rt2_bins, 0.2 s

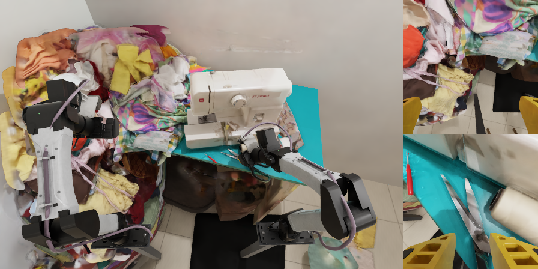R 304 -181 69, 47 34 -81, 58 -81 -1, 31. L 275 351 303, 48 0 -88, 0 -100 0, 94. Camera -140 27 888, 56 -2 -83, -2 -100 2

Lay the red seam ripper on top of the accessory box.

0 125 144 127 128 126 137 174 128 128 128 128 128 128 0
